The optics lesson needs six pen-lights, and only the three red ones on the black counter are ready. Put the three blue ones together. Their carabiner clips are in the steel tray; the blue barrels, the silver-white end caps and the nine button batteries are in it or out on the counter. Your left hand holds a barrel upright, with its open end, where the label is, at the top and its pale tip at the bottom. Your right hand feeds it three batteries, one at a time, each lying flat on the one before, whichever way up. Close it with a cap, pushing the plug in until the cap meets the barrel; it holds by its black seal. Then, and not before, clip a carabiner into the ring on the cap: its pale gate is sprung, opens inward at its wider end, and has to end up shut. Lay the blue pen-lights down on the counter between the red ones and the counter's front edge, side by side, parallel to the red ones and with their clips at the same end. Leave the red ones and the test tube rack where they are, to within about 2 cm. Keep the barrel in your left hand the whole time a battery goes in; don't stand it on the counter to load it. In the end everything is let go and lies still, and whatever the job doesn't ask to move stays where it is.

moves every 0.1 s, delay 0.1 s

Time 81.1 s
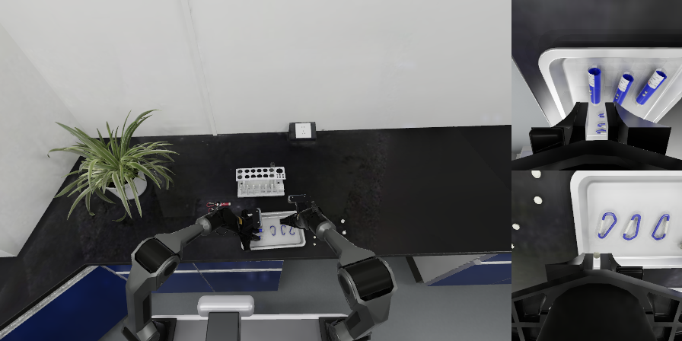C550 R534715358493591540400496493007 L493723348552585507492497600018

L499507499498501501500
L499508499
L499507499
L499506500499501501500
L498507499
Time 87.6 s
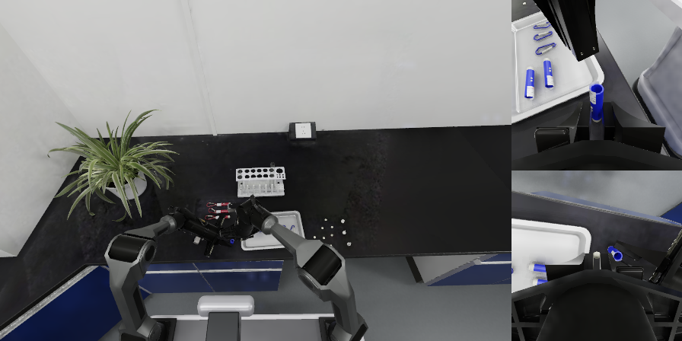C550 R478708338479598503405480477007 L468722340573568489470516406012

L502495489484493498490
L502495489491499497490
L502495489493501496490
L502495489493501496490
L502495489493502496490
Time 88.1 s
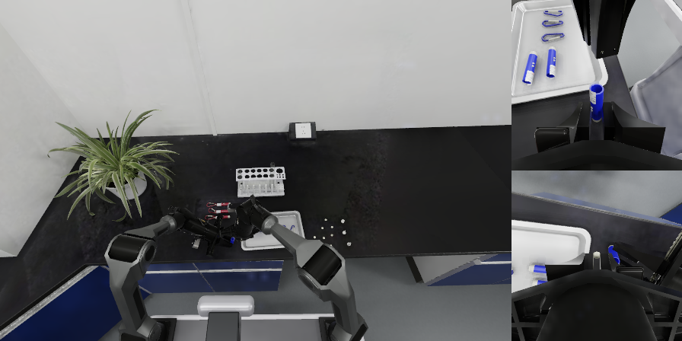C550 R478708338479598502405480477007 L468722340572568489485499401012

L502496490494502497490
L502498492496501497490
L501499496497501498490
L501500497
L500501499
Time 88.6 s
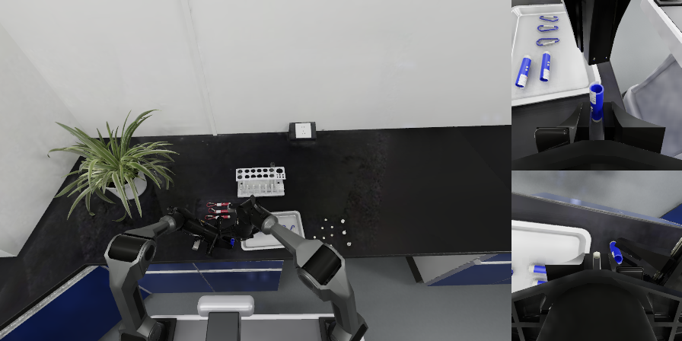C550 R478708338479598502405480477007 L468721337574565484484495401012

hold
hold
hold
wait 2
R493499501501500501500
R488499502
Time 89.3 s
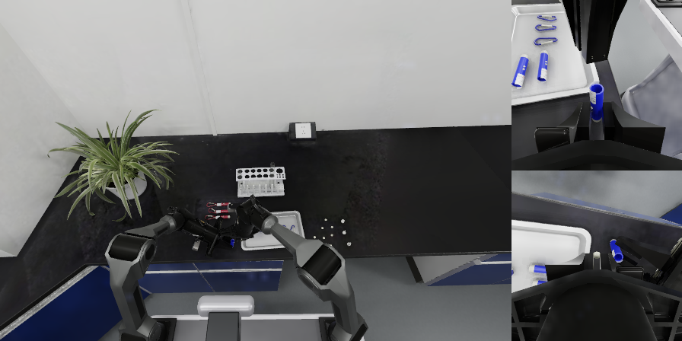C550 R478708338479598502405480477007 L468721337575565484484494402012

R484499502501499501500
R486499500
R487499498
R488498497
R489498498501500501500
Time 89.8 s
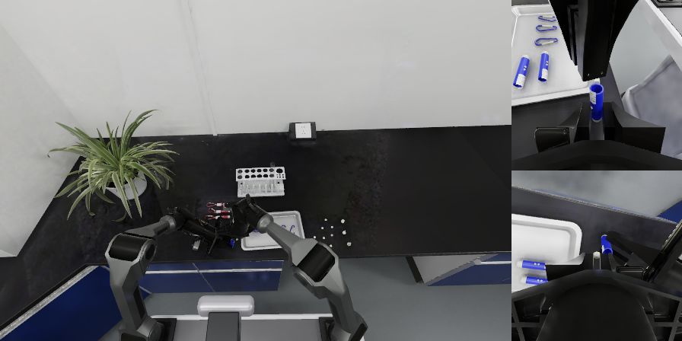C550 R474708340478597503405479476007 L468721337575565484484494402012

R489498498
R489498499
R490498499
R494498498
R497498498
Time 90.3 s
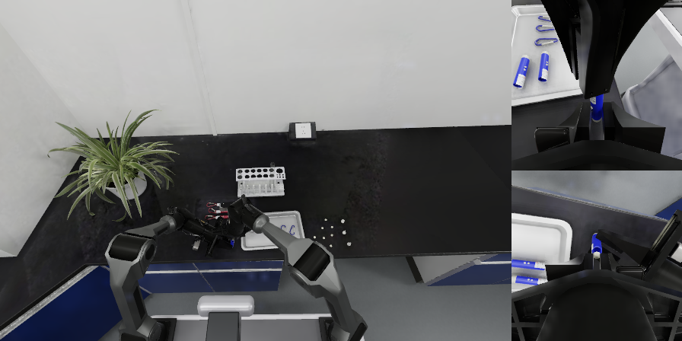C550 R470708340477597503405478476007 L468721337575565484484494402012

R498497498
R498497498
R498497498
R498498499
R499498500
R500498500
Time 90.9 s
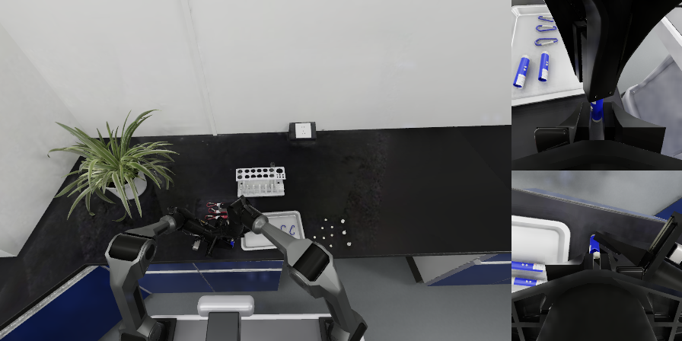C550 R470708339477597502405478476007 L468721337575565484484494402012

R500498501
R500498501
R500498501
R500498501
R500498500
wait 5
R501502501
R502505501
R502505502
R502504501
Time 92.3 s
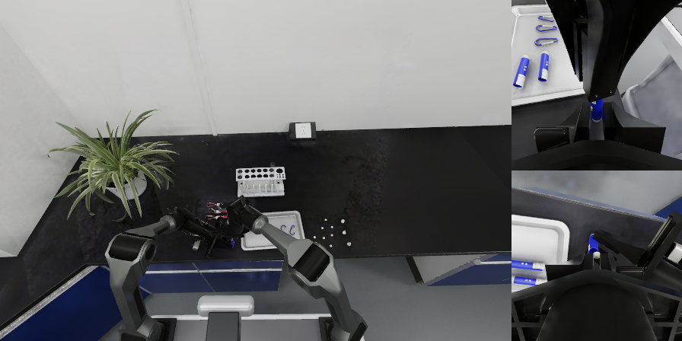C550 R469708339477597503405478476007 L468721337575565484484494402012

R502504501
R503504501
R503503501
R503504501
R502506501499500498500
R502508501
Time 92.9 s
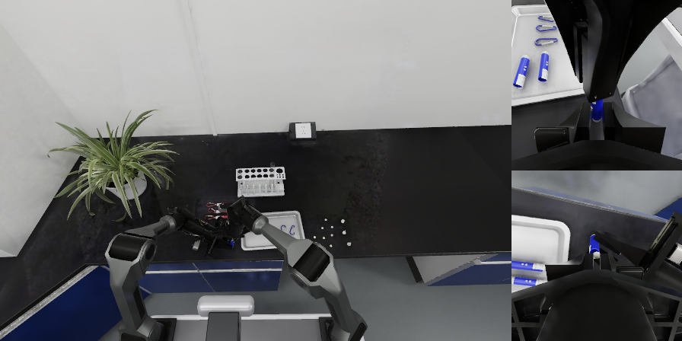C550 R470708339477597503405478476007 L468721337575565484484494402012

R502508501
R501511500498500498500
R501513500498500497500
R502513500498500497500
R501510500
R501507500
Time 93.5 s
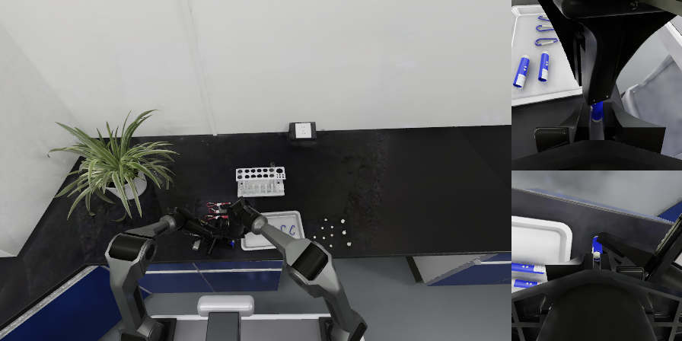C550 R470710339478598503405480476007 L468721337575565484484494402012

R500506499
R500505499
R500506499
R500506499
R500505499
R500504499
R500503500
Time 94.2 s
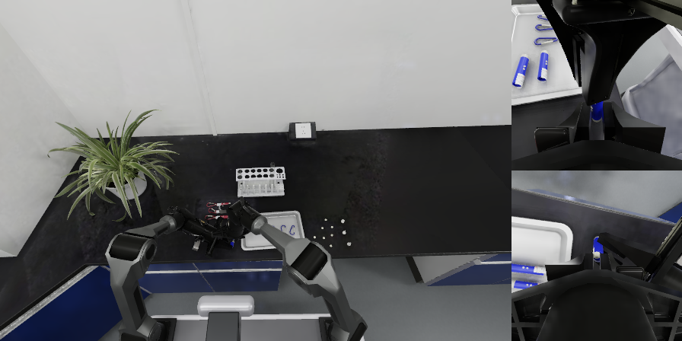C550 R470711339479598502405480476007 L468721337575565483484494402012

R500503500
R500502499
L501498500
L501498499
L501498499
L501498500
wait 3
R499498501
R497495502
R498495501
R498495501
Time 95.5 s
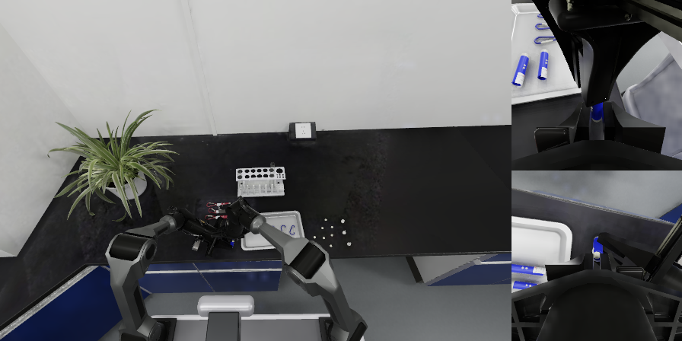C550 R470711339480598501405481477007 L468721337574565484484494402012

R499496501
R500496501
R499496501
R499496501
R499496501
R499496501
R499497501
R499497501
R500497500
R500497500
R500498500
R500498500
R500498500
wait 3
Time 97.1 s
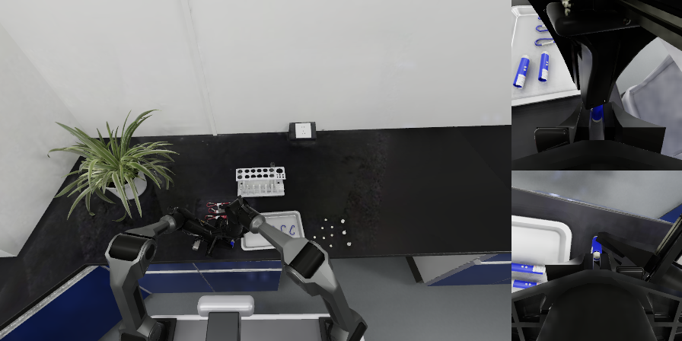C550 R470711340480598501405481476007 L468721337575564484484494402012

hold
hold
hold
R500500500500500500506
R500500500500500500506
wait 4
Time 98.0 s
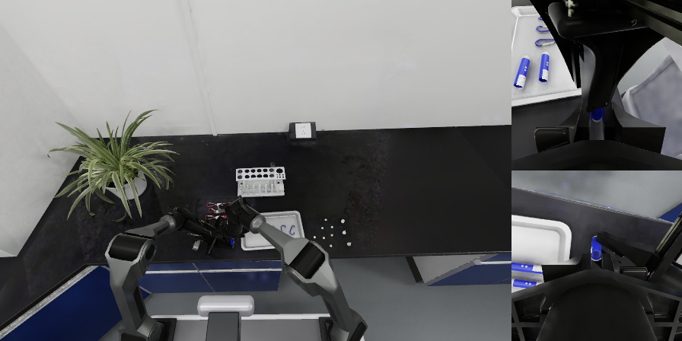C550 R470711340480598502405481476012 L468720337575564484484494402012

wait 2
R500493501501500502500
R499486501502500503500
R507485504503502502500
R514486508503505501500
R525494514503510500500
R534500519503514498500
